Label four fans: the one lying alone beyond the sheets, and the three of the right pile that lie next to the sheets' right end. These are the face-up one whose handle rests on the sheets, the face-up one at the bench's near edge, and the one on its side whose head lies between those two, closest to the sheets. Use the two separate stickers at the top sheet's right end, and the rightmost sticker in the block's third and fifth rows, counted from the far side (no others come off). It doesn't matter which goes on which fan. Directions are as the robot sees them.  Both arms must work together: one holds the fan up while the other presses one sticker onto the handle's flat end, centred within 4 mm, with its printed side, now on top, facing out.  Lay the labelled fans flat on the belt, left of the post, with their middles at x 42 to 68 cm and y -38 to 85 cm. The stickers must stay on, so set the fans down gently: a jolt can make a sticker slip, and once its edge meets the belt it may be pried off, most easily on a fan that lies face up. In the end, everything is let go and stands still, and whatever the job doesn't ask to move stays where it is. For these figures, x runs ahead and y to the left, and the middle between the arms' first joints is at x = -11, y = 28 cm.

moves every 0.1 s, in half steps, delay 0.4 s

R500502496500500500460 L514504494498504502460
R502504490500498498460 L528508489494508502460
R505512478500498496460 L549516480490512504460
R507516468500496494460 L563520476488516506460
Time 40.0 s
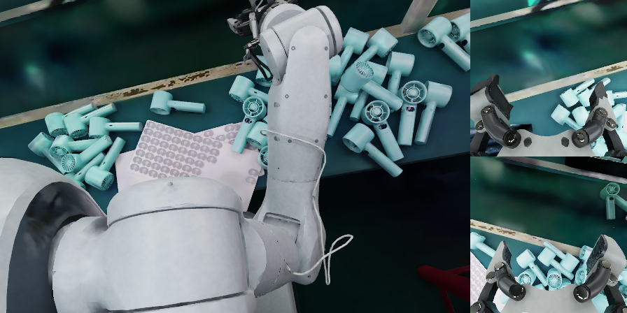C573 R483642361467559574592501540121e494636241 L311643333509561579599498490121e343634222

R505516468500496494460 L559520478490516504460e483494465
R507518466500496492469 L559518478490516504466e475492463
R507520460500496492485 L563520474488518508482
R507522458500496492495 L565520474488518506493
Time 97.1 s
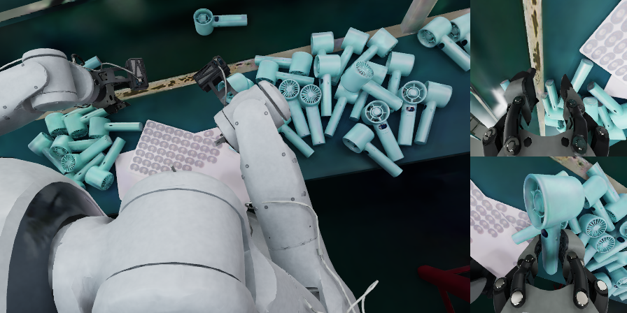C573 R473671319482589542583491555027e504627216 L391678331503596528519528406034e324605273

R468488545491510516490 L561498458496510502500
R467488543493508516490e516504563 L555500462496510502500
R468488547493510516490e526496567 L555504458496510502500e539492521
R474492547490510514490 L557506456494510502500e543486525
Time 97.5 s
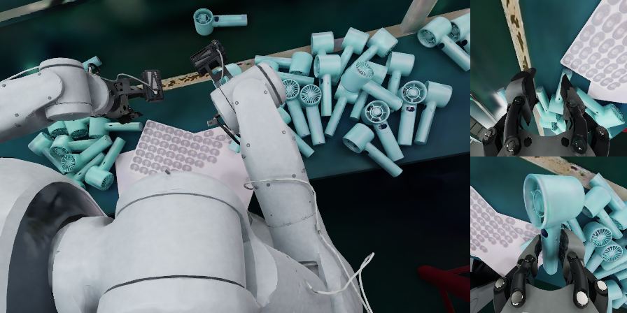C573 R468670325477589539587501550027e504629226 L400679324503597526514525404034e329605276

R475490541492508512490 L547500468496510502500
R469488543490508514490e506496562 L545502470496510504500
R462488547487510518490e509492574 L551506462496510504500
R479490541492508510490 L543504469496508502500e537480519
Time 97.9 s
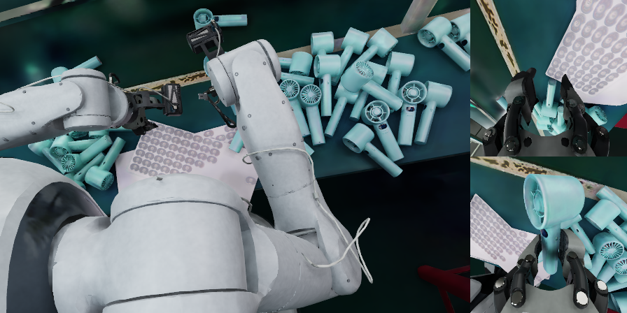C573 R462669333469589534589515542027e505631238 L412679315504597522507522403034e336605278

R473490543490508510490 L541506467496508502500e539476521
R462490549485510517490e492490570 L545504472498512504500
R454484560483512521490e495484582 L557508460494514502500
R466484559483512517490 L553512462492512502500
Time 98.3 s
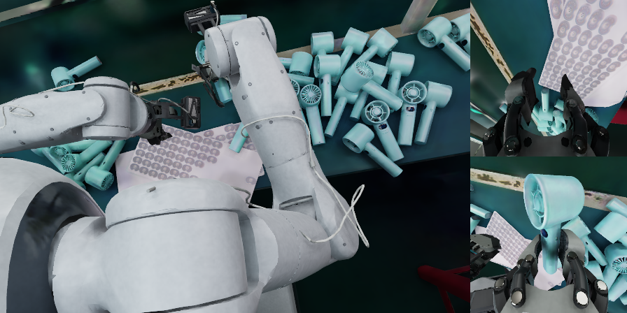C573 R456668340462588529590528535027e505631249 L422679308504598519500519402034e345604281

R466484555481512519490 L547514464492512504500e554482508
R460484551481512521490e482480567 L545514464492514504500e552478510
R462484545481512519490e490474564 L537514477496514504500
R473486543480512515490 L531518479494512502500
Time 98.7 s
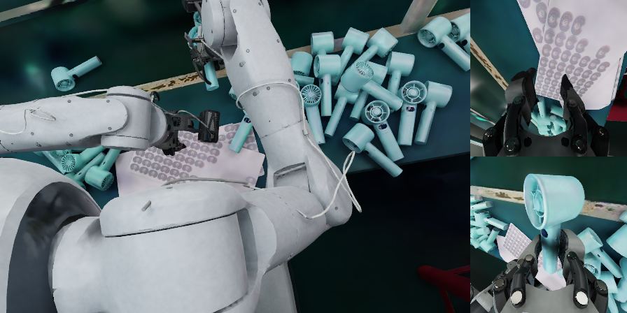C573 R449668349454586522588541523027e503629262 L432680302503599516491516402034e354602283

R475486541478512515490 L525524479494512502500
R471484533479512517490 L519526483494512502500
R479486523488508510490e507474534 L512518490496506502500e524492499
R483488519488508510490e515472532 L506516496496506502500e518492501
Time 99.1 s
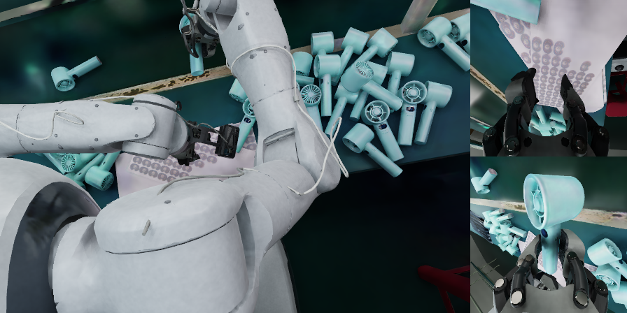C573 R442666358444582513583556506027e498626275 L441684295502600510480510402034e365600284

R495494518484508507490 L502516502496510504500
R493492520486508508490 L500516500496506502500
R486488514488506510490 L502514498496504500500
R486490512484508511490e505476526 L500514498496504502500
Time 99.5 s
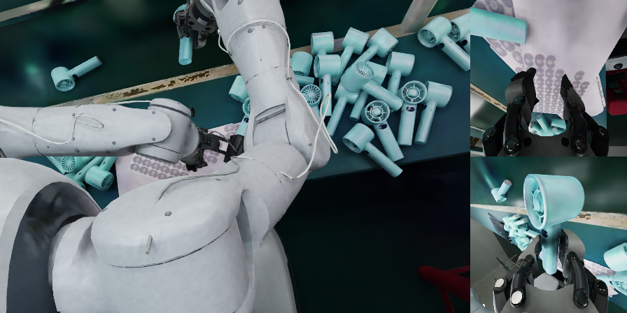C573 R437665362437578507577563494027e495622282 L444688293502600506474506404034e369600282

R488490512484508511490e511472528 L500514498498504502500
R498494514484508507490 L500514496
R496494514480510509490 L500512498
R490490510484508509490 L500508500
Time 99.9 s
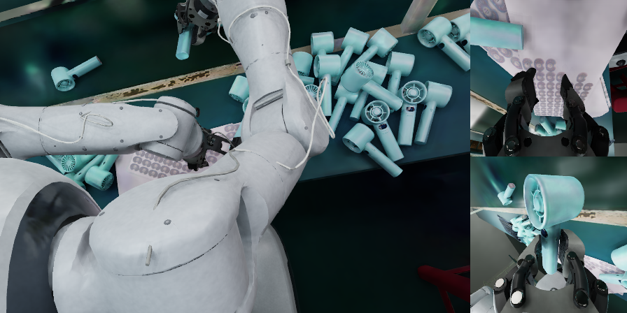C573 R436664364434575503573566483027e495620286 L444690293501600504470504405034e371600282

R490490508490506508490e504482514 L500506498
R492490504496504506490e512486508 L500504498
R504498504
R502496502
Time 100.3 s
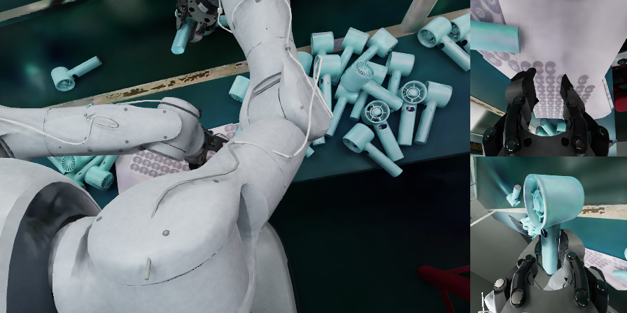C573 R435664366430571498568567470027e495616290 L444692293500600503468503405034e372601281

R498494502
R498494502
R498494502
R498494502
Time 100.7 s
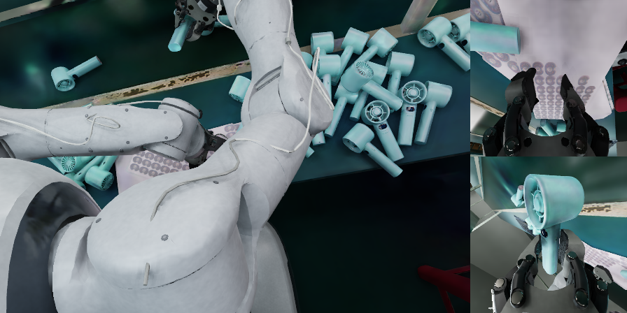C573 R434664366428569497566567466027e496614292 L444693293500600503468503405034e373601281

R500496502
hold
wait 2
L500506500
L498512498
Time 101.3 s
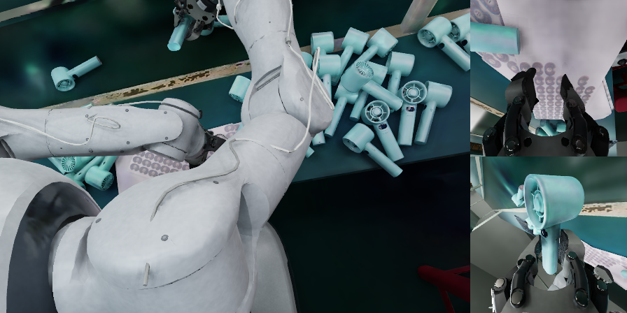C573 R434663366428569498565568467027e496614292 L444693293500600503468503405034e373601281

L498510498
L498510498
L498512500
L498508498
L500508498e500516488
L500512500e500518486
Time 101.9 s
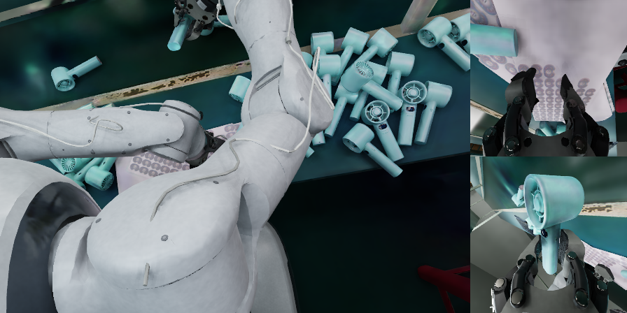C573 R434663366427569498565568467027e496614292 L444695293500600503468503405034e373602280

L500510498
L498506502
L500504500
L500504500
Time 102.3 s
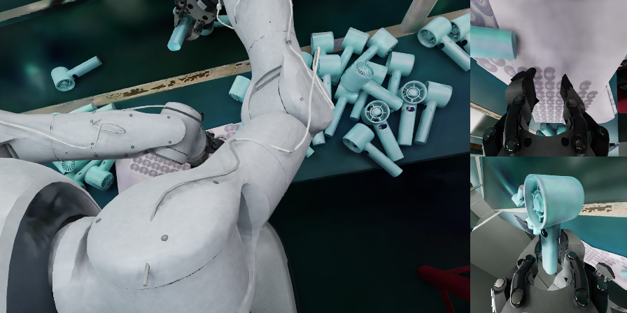C573 R434663366427569498565568467027e496614292 L444697293500600503468503405034e373603279

L500504500
L498506500
L500506498e500512490
L500504498e500514490
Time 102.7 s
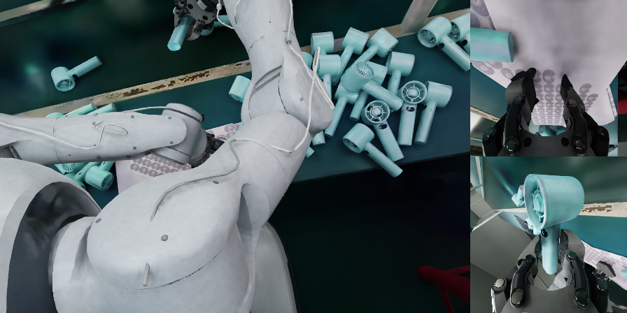C573 R434663366427569498565568467027e496614292 L444698293500600503468503405034e373604278

L500504498
L496506500
L500500500
hold
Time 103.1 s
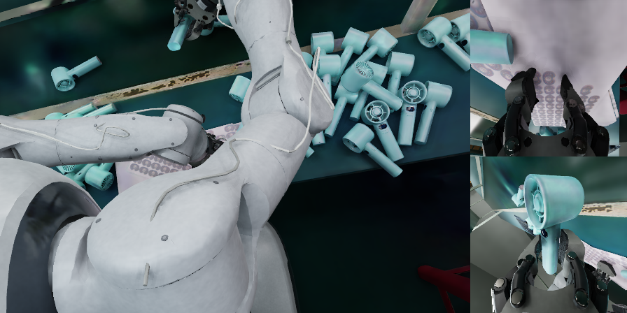C573 R434663366427569498565568467027e496614292 L444699293500600503468503405034e374605277

L498498500
L498496500
hold
hold
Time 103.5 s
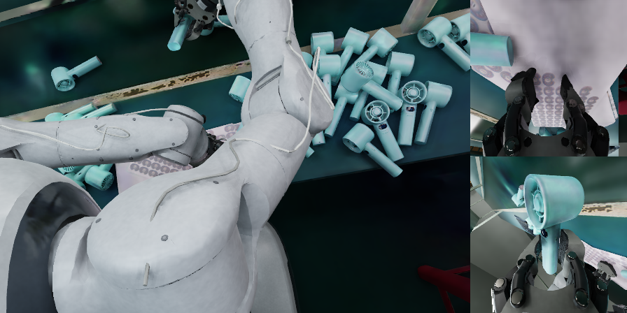C573 R434663366427569498565568467027e496614292 L444699292500600503468503405034e374606277

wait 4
L500502500500500500481
L500502500500500500481
L500504500500500500487
L500504500
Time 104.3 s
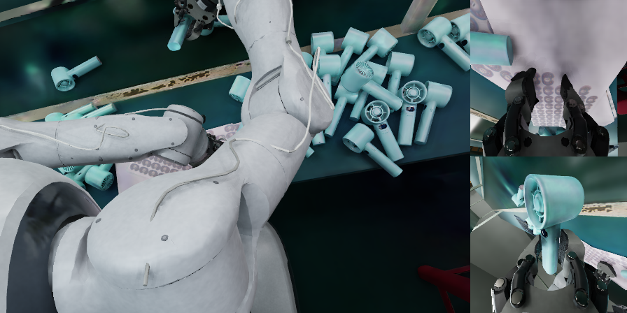C573 R434663366427569498565568467027e496614292 L444699292500600503468503405034e373606277

hold
hold
hold
hold
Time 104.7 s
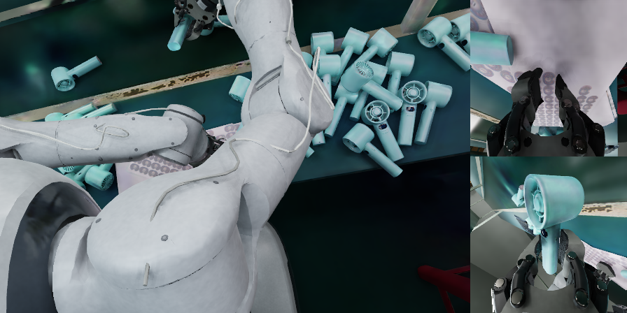C573 R434663366427569498565568467027e496614292 L444699292500600503468503405017e373606277

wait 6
L500494500
L498486500
L498466504504496498500
L498452508508492498500
L495438518514486498500
L491428528520482495500
L485424541522482495500
L484424549524482497500
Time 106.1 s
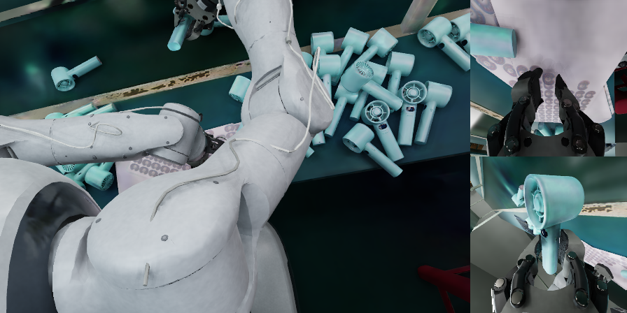C573 R434663366427569498565568467027e496614292 L444694293500600505471505405017e371605278

L480428555526482497500
L480432557526482497500e483446533
L478436559526484499500e489438534
L478438563530488501500
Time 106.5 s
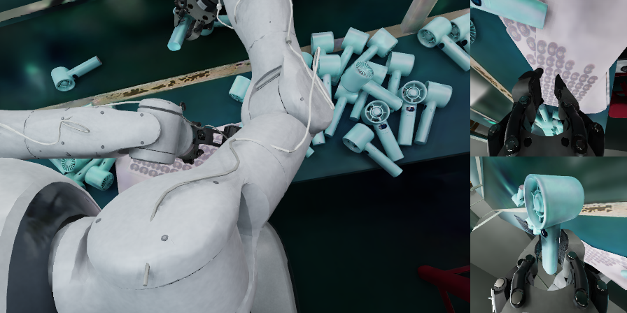C573 R434663366427569498565568467027e496614292 L441681299501598518484518403015e365601283

L478446557530488501500
L478452553530488501500e499448520
L480458553530490501500e503440522
L484458555532494501500
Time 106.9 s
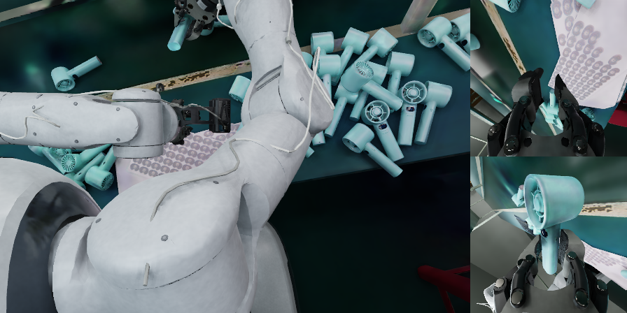C573 R434663366427569498565568467027e496614292 L437667310499593536497536407015e362592288

L488464548532496499500
L488468544532496501500
L487476542532500501500e516456507
L491480540532502499500e518454507
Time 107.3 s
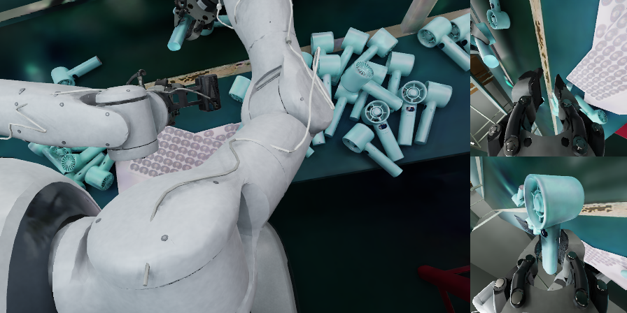C573 R434663366427569498565568467027e496614292 L432656323494582557506557418015e362583292

L491484540534506499500
L497490536530508499500
L499498518518506499500
L501500516518506497500
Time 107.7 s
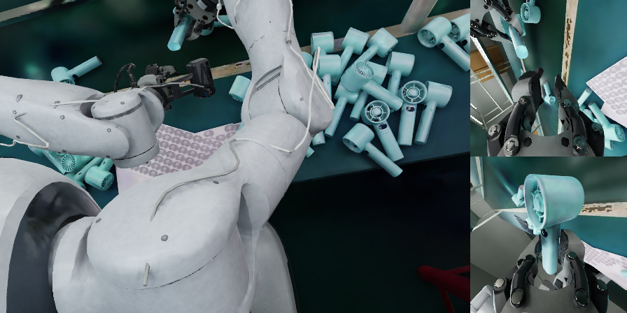C573 R434663366427569498565568467027e496614292 L430652331494569572509572431015e363578293

L501500520520508497500e512492500
L501504516518508499500e510496500
L501502516516508499500
L502506514516508497500
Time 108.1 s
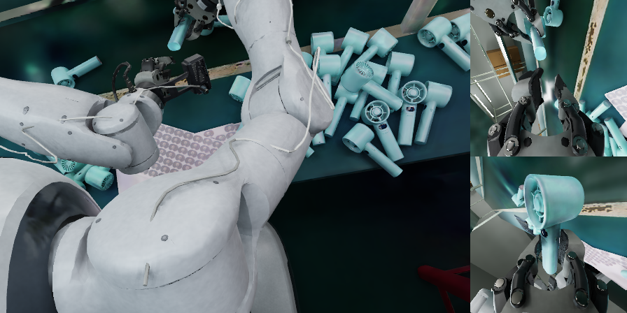C573 R434663366427569498565568467027e496614292 L429650337498555583509583445015e364575293

L500508510514506498500
L502508508510506498500
L504506508506504498500e484528497
L502506506e482530497
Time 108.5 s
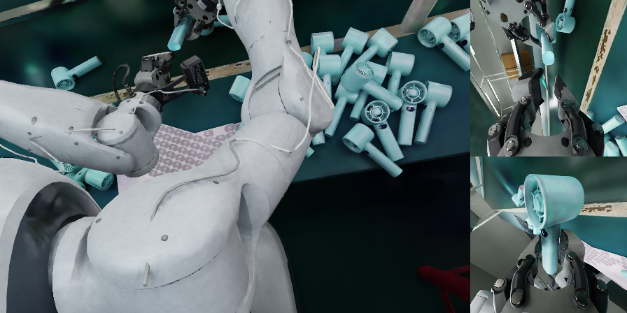C573 R434663366427569498565568467027e496614292 L429649341503544590508589456015e365575293

L496508502
hold
hold
hold
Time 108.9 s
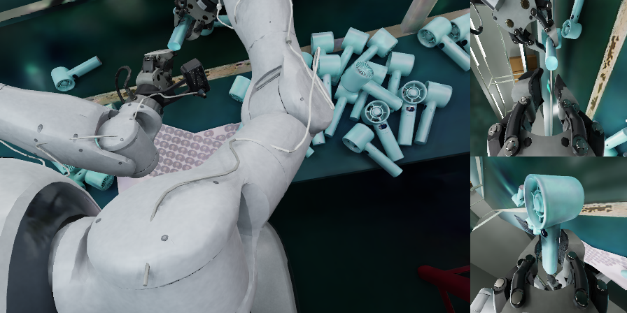C573 R434663366427569498565568467027e496614292 L430650343507538592508592462015e365577293

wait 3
L500498492500500500515
L497494484498500500515
L503502464490504500510
L504510452486504502500e482512499
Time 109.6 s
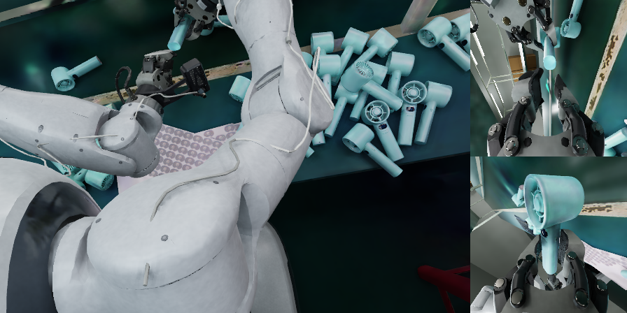C573 R434663366427569498565568467027e496614292 L430651343507538592509592461015e363579293

L510528444480506503500e484524497
L516544437472506501500
L514534453478506501500
L517532457480506501500
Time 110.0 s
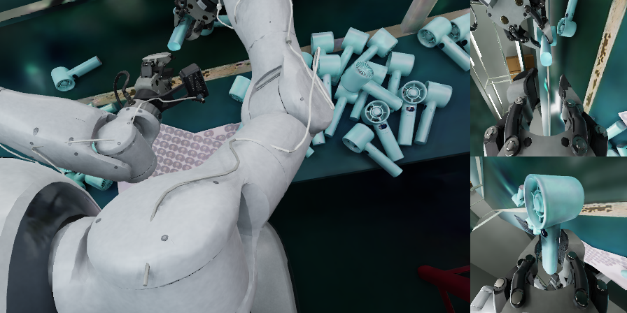C573 R434663366427569498565568467027e496614292 L430651337507543590507590457029e362580293

L518542449476506503500
L518538455480506503500
L520536453480506503500
L522542447474508505500
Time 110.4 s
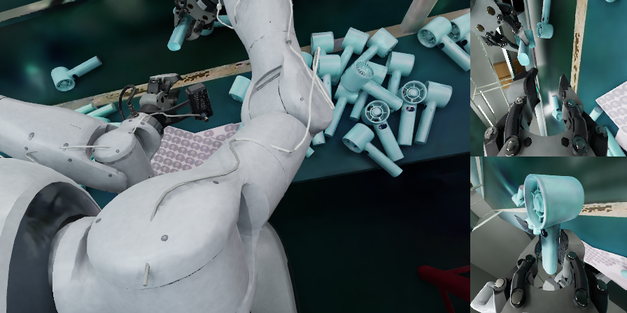C573 R434663366427569498565568467027e496614292 L432659328510556582504582443029e361583292

L519532459480506503500
L517532461480506503500
L520540451474508505500
L524544445470510507500
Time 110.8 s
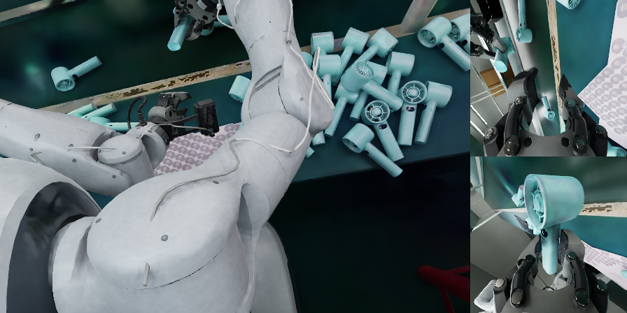C573 R434663366427569498565568467027e496614292 L435666319511568573499573432029e361587291

L522540449468510507500
L518536453470510507500
L517534457470508507500
L517532457470510507500
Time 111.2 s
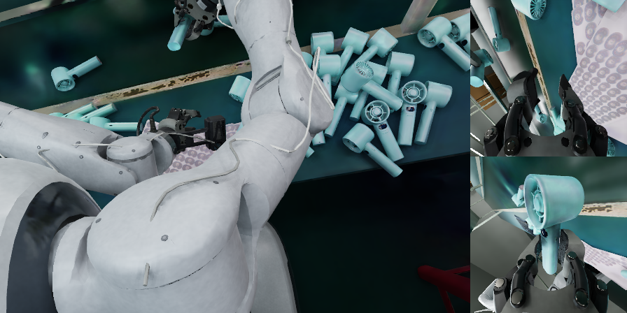C573 R434663366427569498565568467027e496614292 L439675309512581557491558419029e362590289

L515528461470510507500
L511526468470508509500
L509522474472508509500
L508512486484504505500e510516490
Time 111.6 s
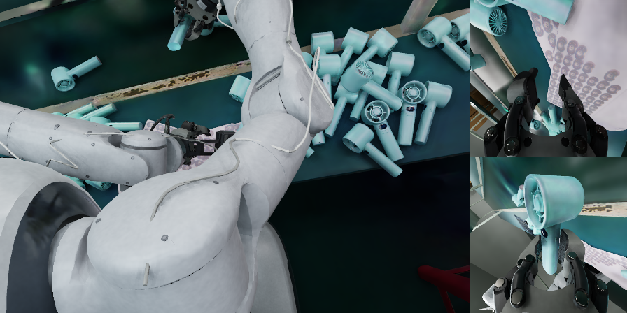C573 R434663366427569498565568467027e496614292 L441682300510592537481538410029e364593287

L506514492484504505500e512518488
L504518490478506507500
L504514496482504507500
L506510498488504504500
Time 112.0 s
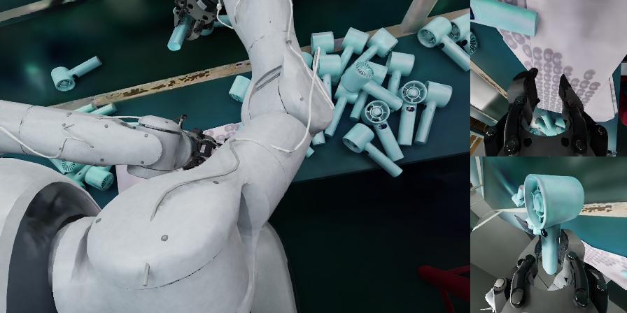C573 R434663366427569498565568467027e496614292 L443686295506598520474521406029e367595286

L506512498490504504500
L504512498490502502500
L504510496494500500500e508516488
L504510498496500500500e504516488
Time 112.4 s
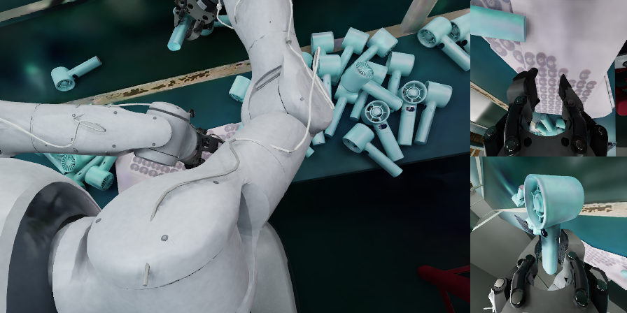C573 R434663366427569498565568467027e496614292 L442689294502600509470509405029e369597284

L502508496
L502504500
L504500496
L504500498
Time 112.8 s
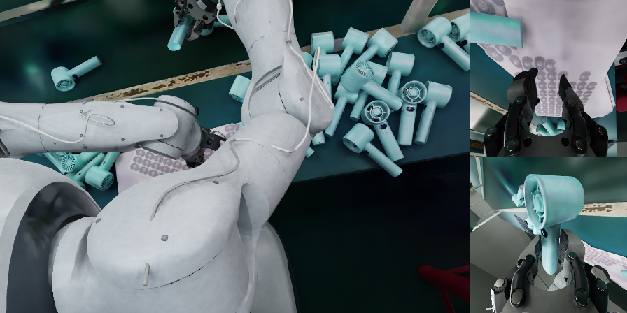C573 R434663366427569498565568467027e496614292 L443692294500600503468503405029e371599283

L504500498
L504500498
hold
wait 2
L500506500500498500500
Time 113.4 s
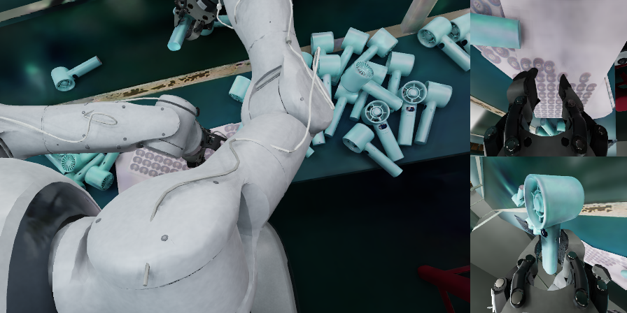C573 R434663366427569498565568467027e496614292 L443693294500600502469502405029e372600282

L500512498500494500500
L498512498
L500512498500496502500
L500512500502494502500
L500510500
L498512500e498516488
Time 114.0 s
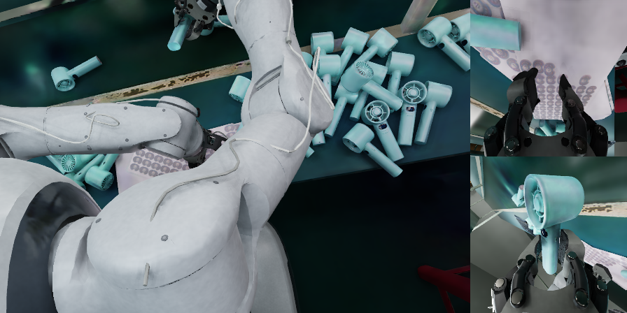C573 R434663366427569498565568467027e496614292 L443694294500600502471502404029e372600282

L500514500e500518488
L500512496
L498508500
L500504500
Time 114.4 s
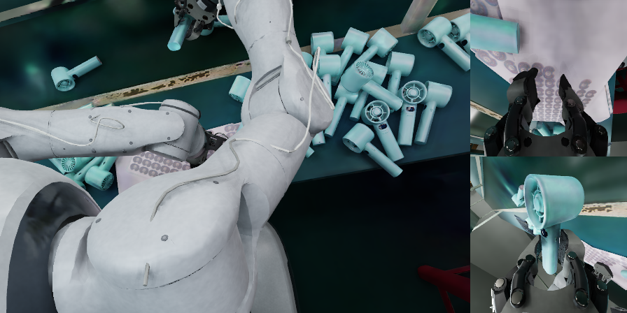C573 R434663366427569498565568467027e496614292 L443696294499600504473504404029e373602280

L500504500
L500504500
L500506500
L500506500e498514490
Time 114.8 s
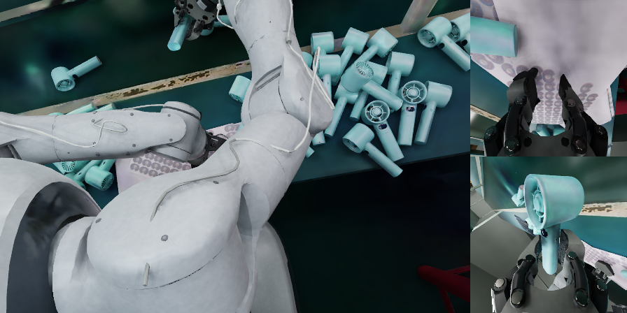C573 R434663366427569498565568467027e496614292 L443698294499600503474503404029e373604279

L500506500e496514490
L498506498
L500500500
hold
